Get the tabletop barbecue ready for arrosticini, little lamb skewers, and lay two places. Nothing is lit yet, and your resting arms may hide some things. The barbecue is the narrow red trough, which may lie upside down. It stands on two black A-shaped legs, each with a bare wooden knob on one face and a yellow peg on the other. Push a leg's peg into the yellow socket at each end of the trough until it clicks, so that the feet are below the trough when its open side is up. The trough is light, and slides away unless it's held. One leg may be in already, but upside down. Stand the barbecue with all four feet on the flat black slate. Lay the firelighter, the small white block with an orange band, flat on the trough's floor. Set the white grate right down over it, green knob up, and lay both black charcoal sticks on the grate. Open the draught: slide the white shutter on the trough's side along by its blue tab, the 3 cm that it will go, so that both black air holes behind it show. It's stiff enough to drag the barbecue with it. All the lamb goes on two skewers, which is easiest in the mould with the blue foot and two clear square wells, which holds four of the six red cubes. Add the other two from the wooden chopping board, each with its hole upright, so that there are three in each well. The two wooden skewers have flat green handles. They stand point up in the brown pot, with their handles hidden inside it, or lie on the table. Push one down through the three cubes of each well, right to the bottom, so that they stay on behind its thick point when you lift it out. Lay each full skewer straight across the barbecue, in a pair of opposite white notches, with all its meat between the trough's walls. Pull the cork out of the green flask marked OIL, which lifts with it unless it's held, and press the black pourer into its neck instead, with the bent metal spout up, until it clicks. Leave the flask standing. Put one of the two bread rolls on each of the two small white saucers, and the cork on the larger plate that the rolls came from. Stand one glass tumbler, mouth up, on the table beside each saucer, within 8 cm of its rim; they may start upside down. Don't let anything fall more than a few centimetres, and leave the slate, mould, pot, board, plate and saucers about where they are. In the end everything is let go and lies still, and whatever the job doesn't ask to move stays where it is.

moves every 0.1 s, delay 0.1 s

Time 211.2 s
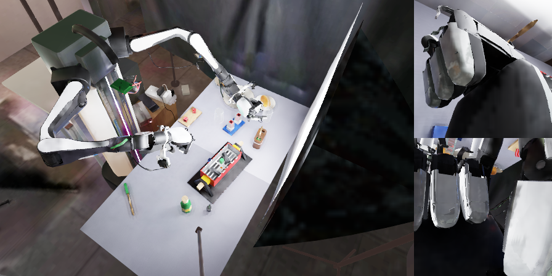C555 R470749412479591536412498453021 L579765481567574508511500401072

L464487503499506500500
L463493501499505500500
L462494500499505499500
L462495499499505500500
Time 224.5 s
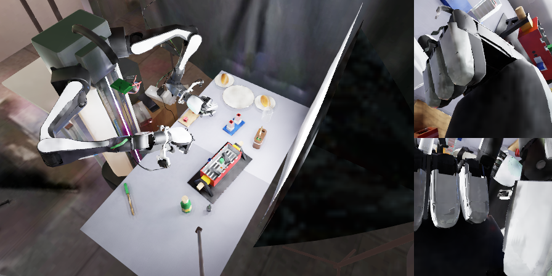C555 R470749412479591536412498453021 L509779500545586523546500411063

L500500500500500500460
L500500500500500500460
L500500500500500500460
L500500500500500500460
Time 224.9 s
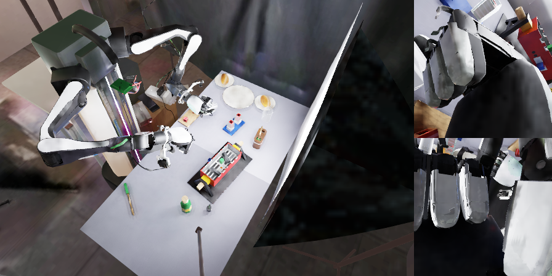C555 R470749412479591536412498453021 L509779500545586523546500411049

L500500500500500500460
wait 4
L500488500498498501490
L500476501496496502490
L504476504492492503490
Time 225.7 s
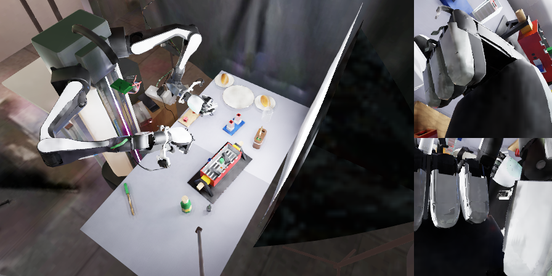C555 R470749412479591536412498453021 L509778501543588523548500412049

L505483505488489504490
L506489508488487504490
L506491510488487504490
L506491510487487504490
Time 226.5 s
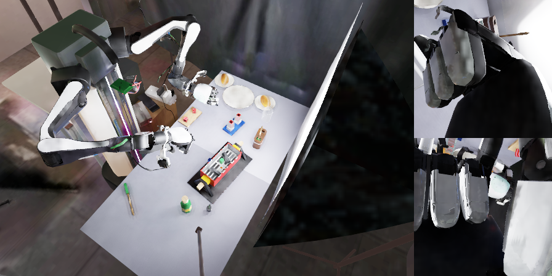C555 R470749412479591536412498453021 L511772507522597500576483437049

L506493514488487503490
L505494515489487503490
L505494515489486503490
L504494515488486503490
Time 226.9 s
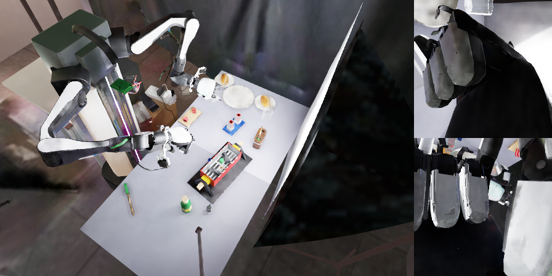C555 R470749412479591536412498453021 L512771511517597485587478456049

L504495515488487503490
L505495515488487502490
L506495515488487501490
L506496516488487500490
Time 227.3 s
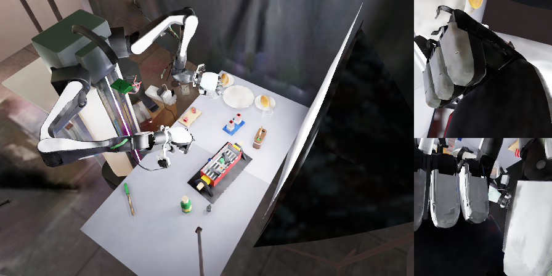C555 R470749412479591536412498453021 L513770516516594469595477478049

L505497516488487500490
L503498516488486501490
L503498516488486501490
L503499516488487500490
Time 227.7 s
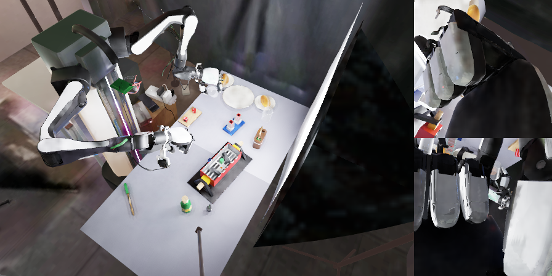C555 R470749412479591536412498453021 L513770521520587454598478502049

L503499516488487500490
L502499515488487500490
L502500515488487500490
L501500515488487500490
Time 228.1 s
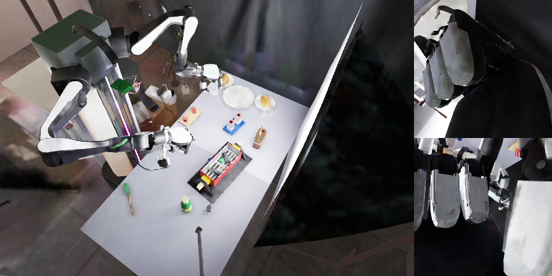C555 R470749412479591536412498453021 L513771526529577442595482524049

L500501515488486501490
L499503514487486501490
L499504513487487501490
L500504512488487501490
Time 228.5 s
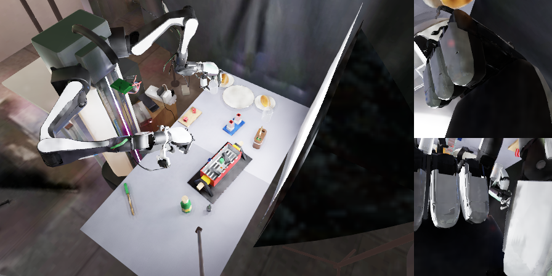C555 R470749412479591536412498453021 L513772530540565435588491546049

L499504510488487501490
L500506506491491500490
L501508503495495500490
L501508500497497500490
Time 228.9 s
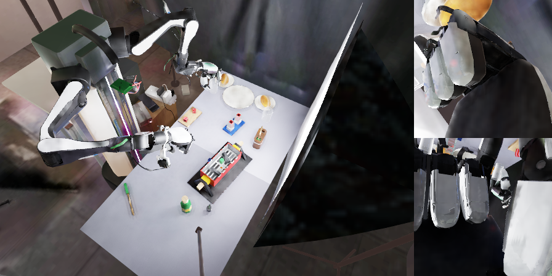C555 R470749412479591536412498453021 L513774533549555433581500559049

L501507500
L501507500
L501507500
L501506500
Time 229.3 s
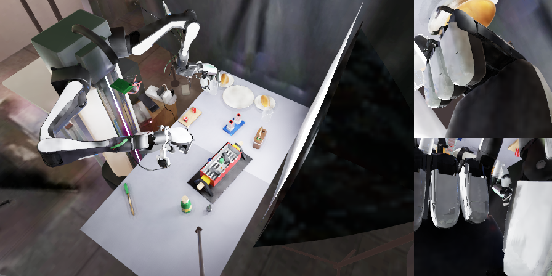C555 R470749412479591536412498453021 L513777534550555433579501561049

L502503500
L501501500
hold
hold
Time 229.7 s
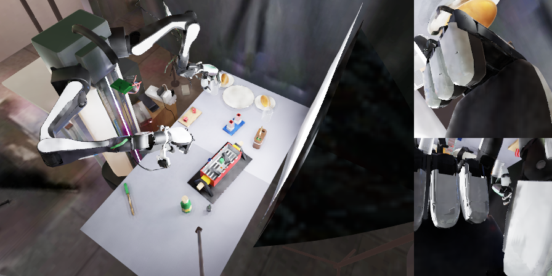C555 R470749412479591536412498453021 L514777534551554433579500561049

hold
L500500501500500499528
L500501500500500499528
L500501500500500500523
L500500500500500500513
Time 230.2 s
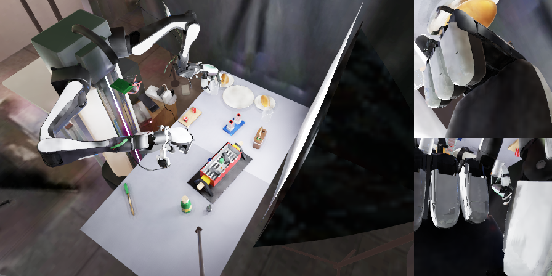C555 R470749412479591536412498453021 L514777534552553433579499561059

L500500500500500500508
L500500500500500500506
L499500500500500500505
L500500500500500500505
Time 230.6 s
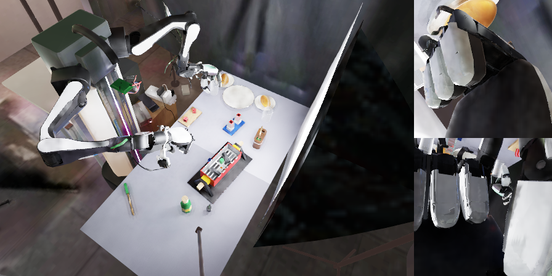C555 R470749412479591536412498453021 L514777534552553433579499561066

L500500500500500500505
L500500500500500500505
hold
L492491510
L484482520
L474483524505503503500
L469486520507506505500
L474491512505505504500
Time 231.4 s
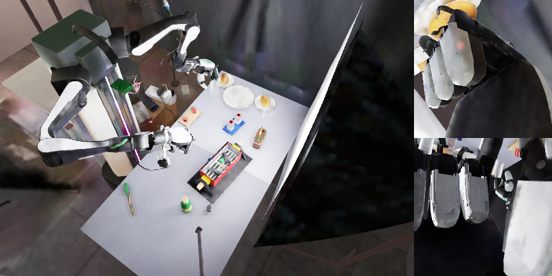C555 R470749412479591536412498453021 L509773540551554433580499560066

L472497501505505505500
L468500491505507507500
L462502486505508508500
L474501491503505505500
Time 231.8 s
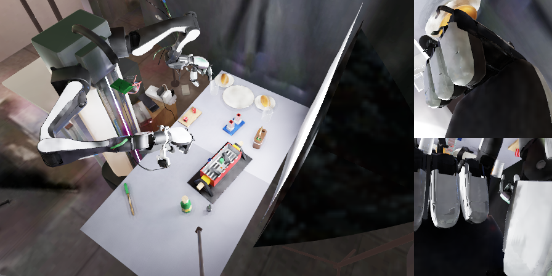C555 R470749412479591536412498453021 L498771541541562434585500553066

L482500482502507504500
L484501473503511505500
L486499468501511504500
L491500465501513503500
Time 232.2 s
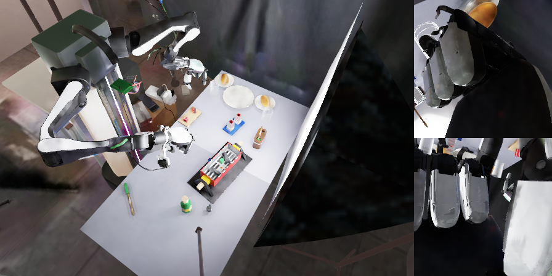C555 R470749412479591536412498453021 L488772533526570434591505541066

L496501463502515503500
L500500471500511502500
L504500471499512500500
L504502468501517499500
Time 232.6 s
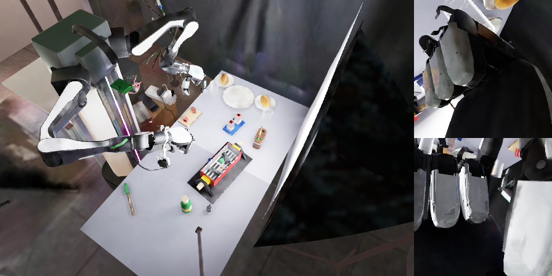C555 R470749412479591536412498453021 L487772521512573432597507524066

L503501460499520498500
L500500460499520498500
L497500461500519498500
L494500461499518498500
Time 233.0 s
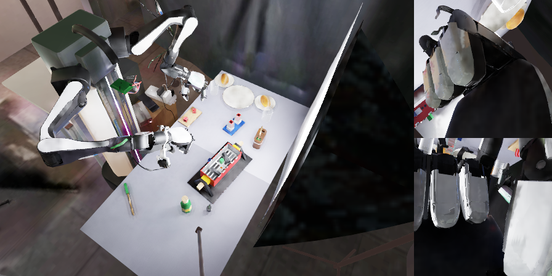C555 R470749412479591536412498453021 L486773508494575434600505498066

L495499473498511499500
L492500477499510499500
L490501477501512498500
L488501475500512499500
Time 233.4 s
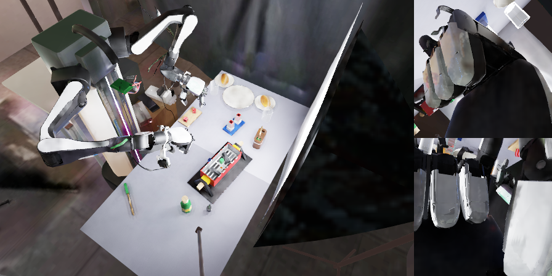C555 R470749412479591536412498453021 L485773497485576437598502479066

L492500483499507500500
L493500487499505500500
L494501489500506499500
L493501487499506500500
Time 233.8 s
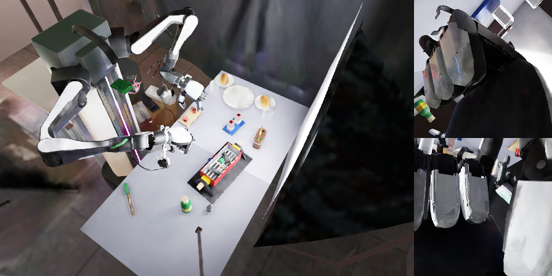C555 R470749412479591536412498453021 L483773491480576439595500469066

L493501489500505500500
L494500491500504499500
L495500492500504500500
L494500492500504500500
